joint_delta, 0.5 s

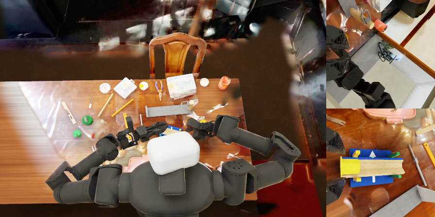R joints -37 -68 62 -137 -48 55 17, 280 -116 101, 8 50 -86, 96 -28 -8, 45. L joints 8 60 -33 -127 71 7 -20, 312 8 229, 35 -93 -10, -72 -34 60, 16. Camera 28 25 1325, 33 0 -94, -2 -100 0

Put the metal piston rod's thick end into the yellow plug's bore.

R496493494494495502501501 L494508502494491510509514
